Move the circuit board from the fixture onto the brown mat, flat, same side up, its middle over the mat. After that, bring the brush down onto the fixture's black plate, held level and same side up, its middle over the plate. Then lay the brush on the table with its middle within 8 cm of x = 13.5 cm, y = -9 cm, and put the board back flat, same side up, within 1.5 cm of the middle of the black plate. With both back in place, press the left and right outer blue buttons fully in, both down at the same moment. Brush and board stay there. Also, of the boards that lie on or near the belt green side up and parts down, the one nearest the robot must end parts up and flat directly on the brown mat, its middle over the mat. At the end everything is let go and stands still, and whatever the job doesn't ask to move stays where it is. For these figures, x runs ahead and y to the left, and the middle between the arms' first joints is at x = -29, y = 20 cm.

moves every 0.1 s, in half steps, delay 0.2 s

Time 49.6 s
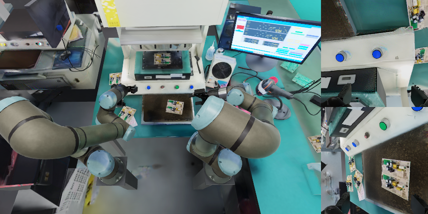C561 R541736392417554515553584491088 L446729418513564576401500517088

hold
hold
hold
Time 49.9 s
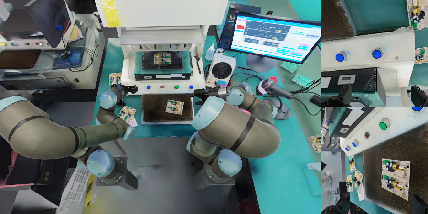C561 R541736392417554515553584491088 L446729418513564576401500517088

done
